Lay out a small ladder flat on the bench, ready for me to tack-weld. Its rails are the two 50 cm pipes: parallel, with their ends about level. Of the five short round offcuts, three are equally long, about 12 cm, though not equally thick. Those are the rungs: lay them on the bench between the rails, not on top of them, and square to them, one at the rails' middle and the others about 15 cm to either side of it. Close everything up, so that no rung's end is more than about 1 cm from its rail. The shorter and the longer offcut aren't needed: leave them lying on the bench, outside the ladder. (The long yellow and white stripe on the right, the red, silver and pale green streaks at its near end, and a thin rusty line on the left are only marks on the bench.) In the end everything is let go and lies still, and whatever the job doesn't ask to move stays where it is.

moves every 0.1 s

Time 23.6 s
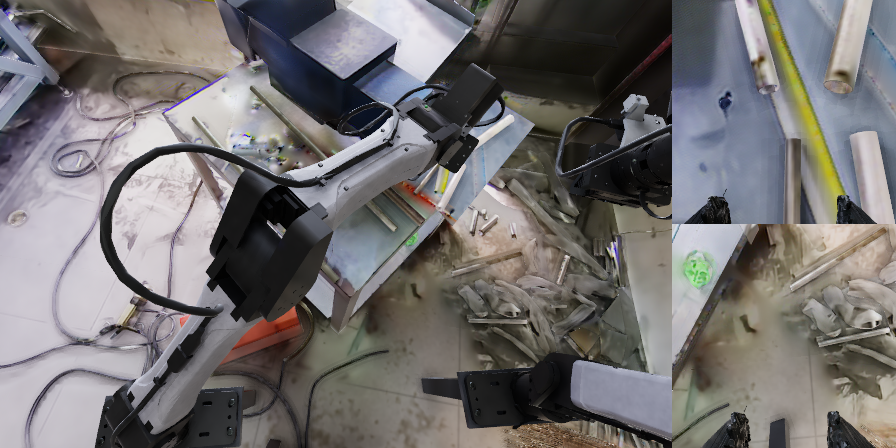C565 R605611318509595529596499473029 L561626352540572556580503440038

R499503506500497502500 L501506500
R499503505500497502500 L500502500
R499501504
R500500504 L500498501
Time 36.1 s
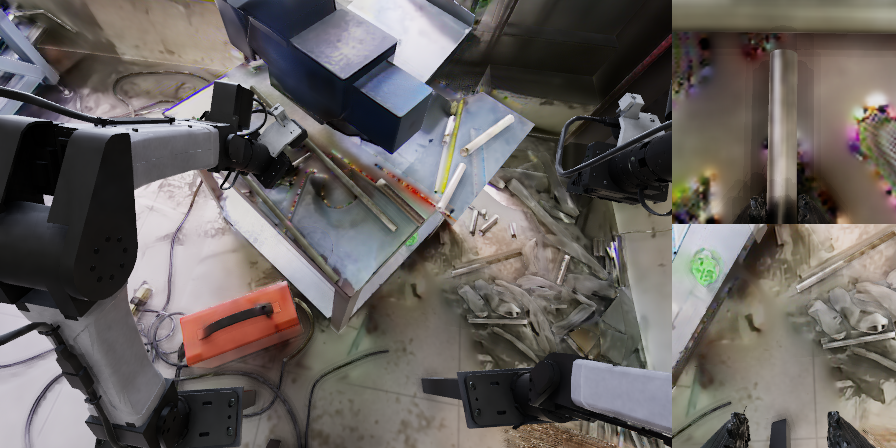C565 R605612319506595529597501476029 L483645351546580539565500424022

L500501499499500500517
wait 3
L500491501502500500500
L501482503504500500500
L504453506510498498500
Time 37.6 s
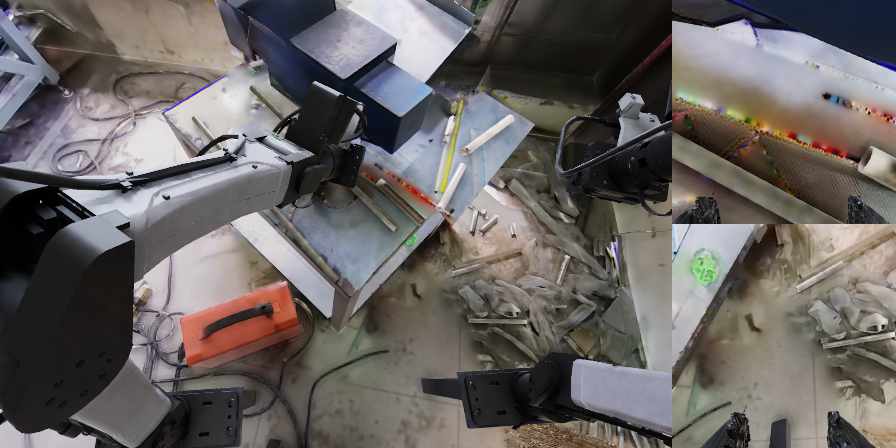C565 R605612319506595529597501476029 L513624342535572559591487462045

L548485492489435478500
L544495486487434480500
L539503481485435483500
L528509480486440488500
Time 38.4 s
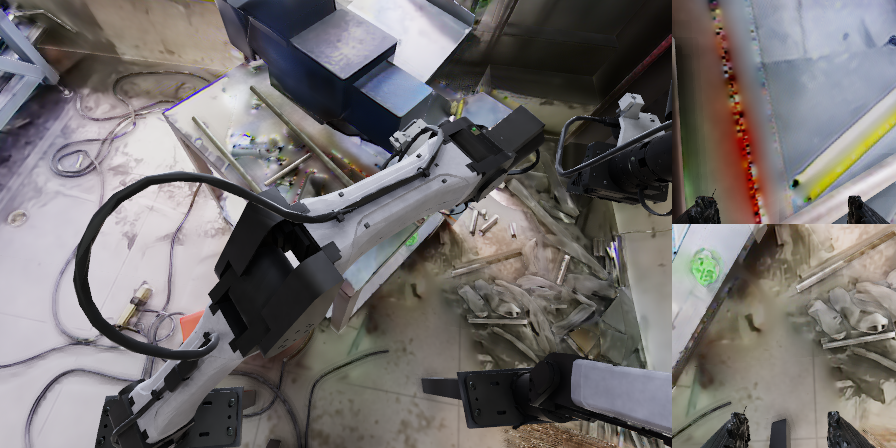C565 R605612319506596529597501476029 L549625334503581558573459554045

L479497494500488507500
L482496498501492506500
L486495500502494506500
L488495501502496505500
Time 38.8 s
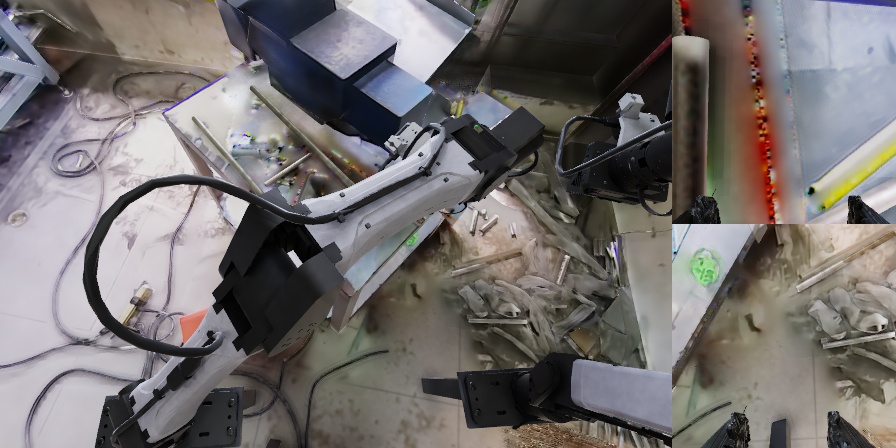C565 R605612319506596529597501476029 L546626332498583556569461561045

L488495501503497506500
L490496501502497505500
L493496501502498503500
L497497500
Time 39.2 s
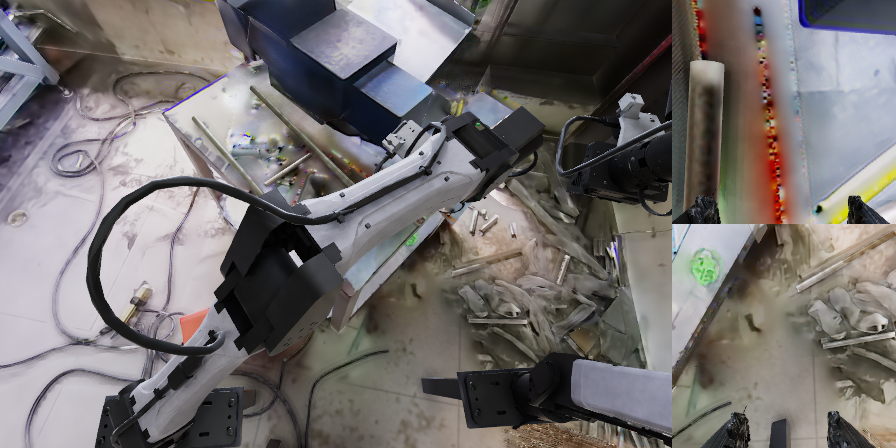C565 R605612319506596529597501476029 L544625333492581558569462562045

hold
hold
hold
hold
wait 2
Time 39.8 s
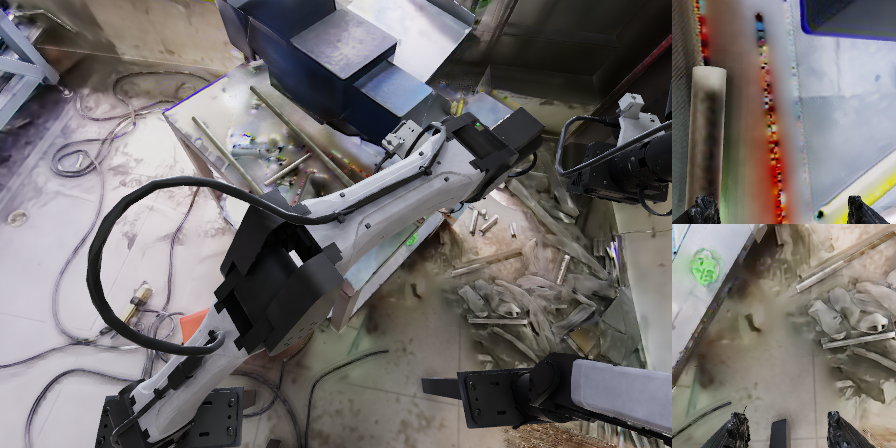C565 R605612319506596529597501476029 L543625333491581558569462562045

hold
L502498499
L502497500
L502497500
L502497500
L502497500
L501509500499501501500
L500521499497501504500
L498538498495500507500
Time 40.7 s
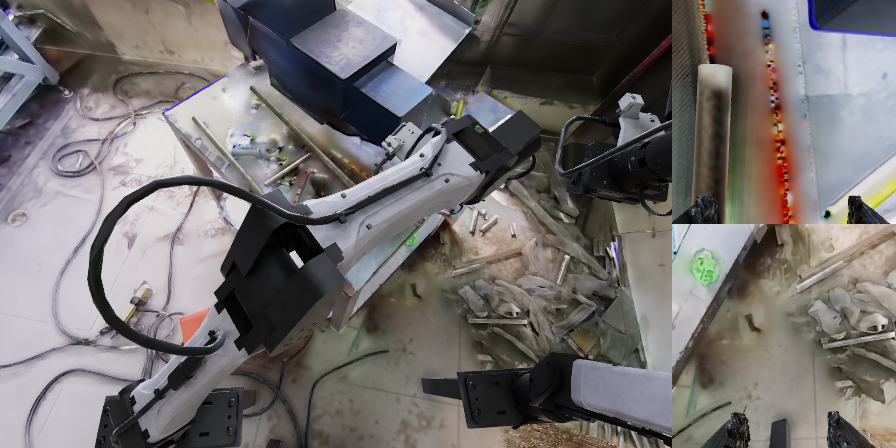C565 R605612319506596529597501476029 L543626333491581558569463562045

L496555497493500510500
L495559496492500510500
L495552496493500509500
L497533497496500506500
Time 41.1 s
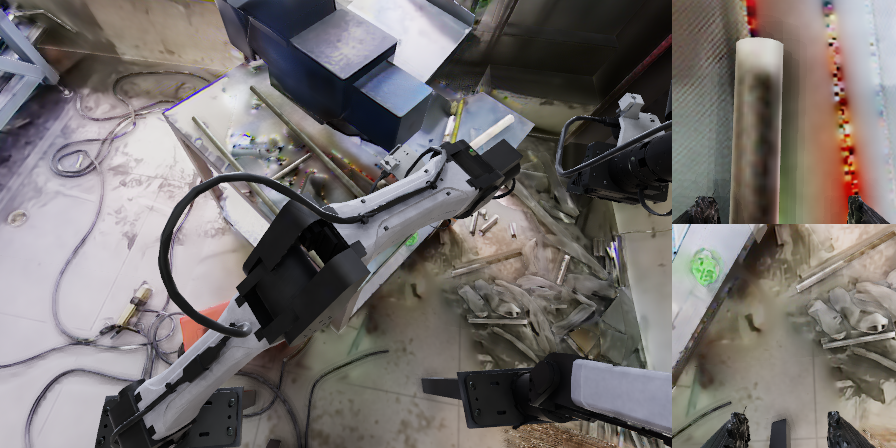C565 R605612319506596529597501476029 L542641331483584552572474564045

L498523498497500504500
L499516499498500502500
L499513500
L499512500
L499512500
L499512500
L499512500
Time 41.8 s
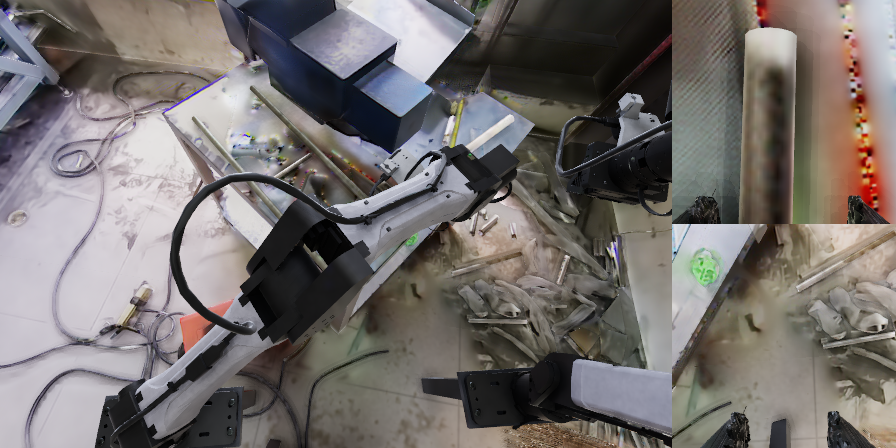C565 R605612319506596529597501476029 L541643331482584551572476565045

L499512500
L499509500
L500504501
hold
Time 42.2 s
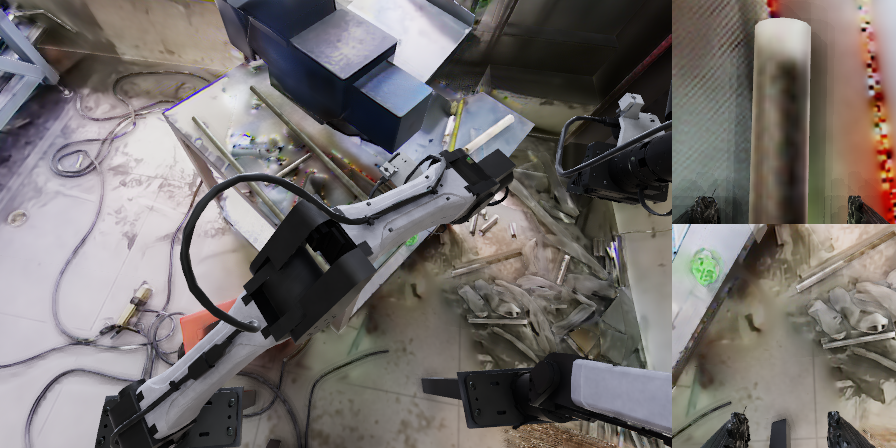C565 R605612319506596529597501476029 L541645331481584551573478565045

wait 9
L500503499
L500505499499500501500
L500505498
L499504498
L498504498499500501460
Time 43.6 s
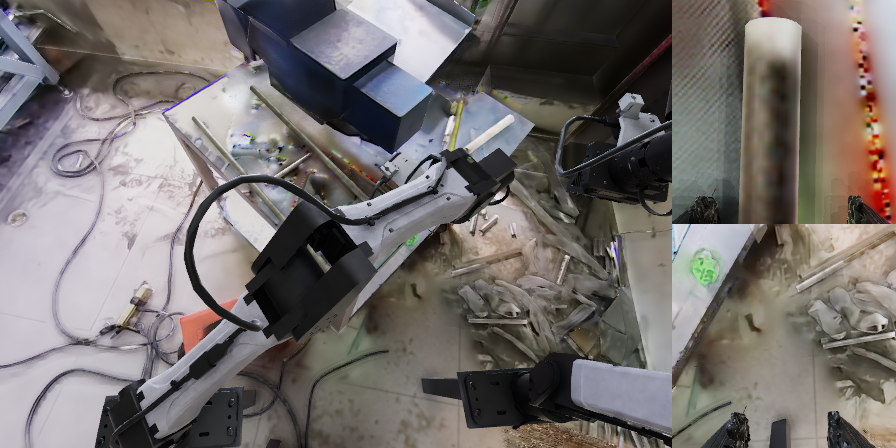C565 R605612319506596529597501476029 L542646331481584551573477565034

L498504498499500501460
L498502498499500501477
L498501498499500501483
L498501498499500501483
L498501498499500501482
L500493499500500499490
L501484500501500497490
L503456502505501492490
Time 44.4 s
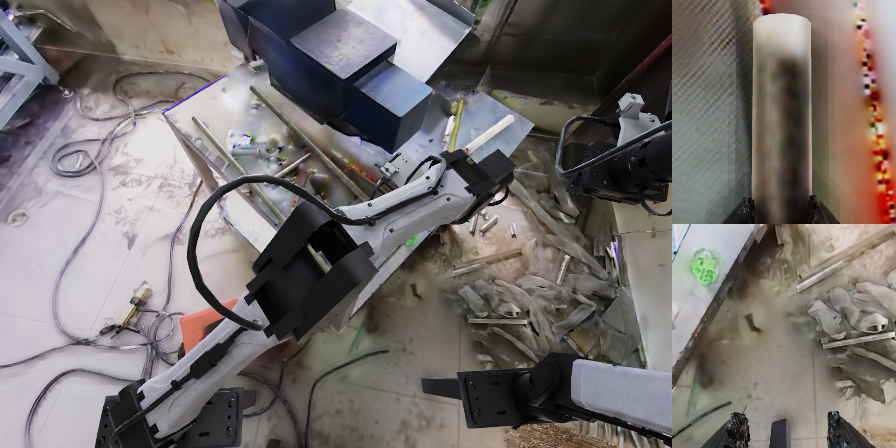C565 R605612319506596529597501476029 L542646331481584551573477565019

L505428504508501488490
L494416505510506486490
L484407508513510486490
L457421512515520491490
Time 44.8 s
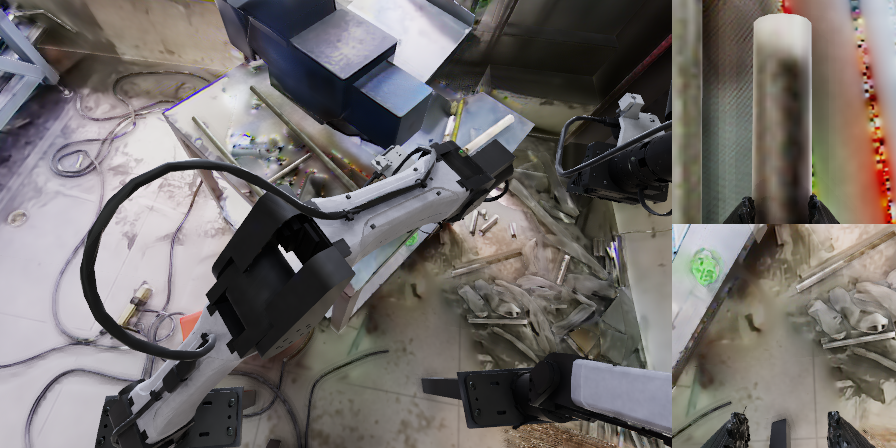C565 R605612319506596529597501476029 L538637328486585551575476562019

L442438522517528493490
L430454532518536499490
L432458541520542501490
L442454550522546503490
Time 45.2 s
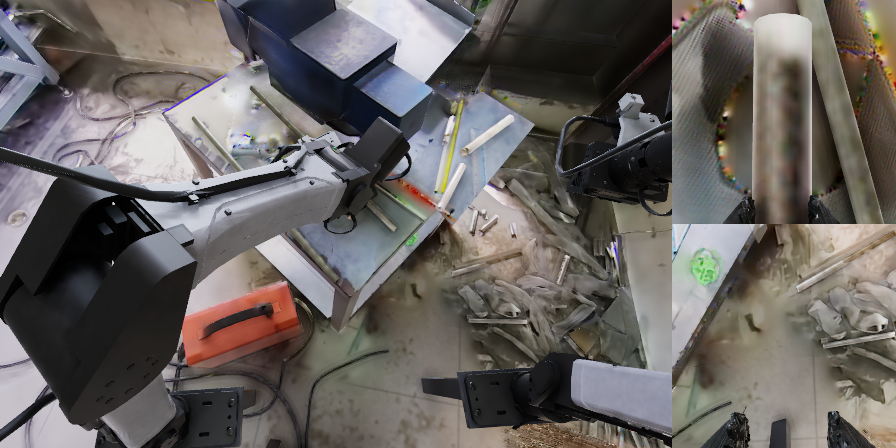C565 R605612319506596529597501476029 L508633330496584554589478541019

L447452552523550506490
L452450558524552509490
L452452559523553512490
L455455563521554514490
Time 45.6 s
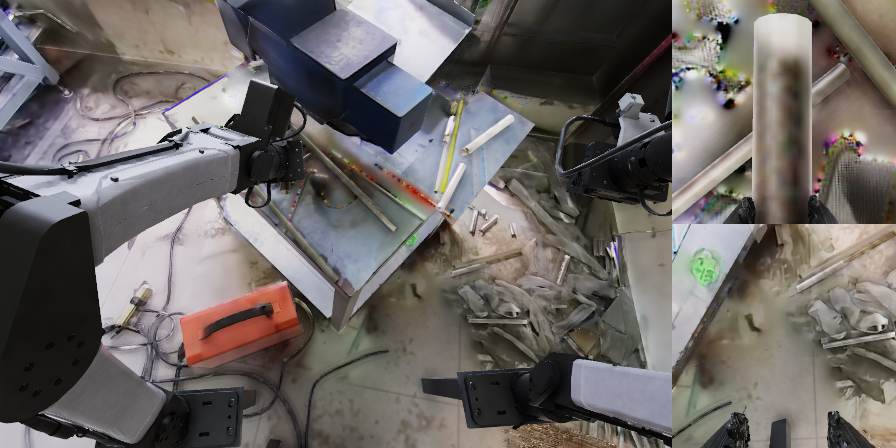C565 R605612319506596529597501476029 L480632345513582556599487496019

L457457566519554515490
L463468575516555515490
L464484571510554515490
L472501559504550513490
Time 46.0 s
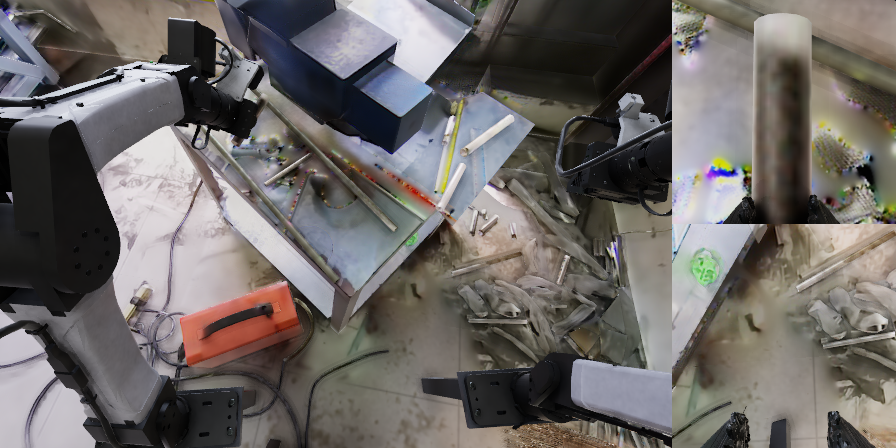C565 R605612319506596529597501476029 L464629367525580555591501458019

L479510547500545510490
L492505524499535505490
L501496508500525502490
L507485496501516499490
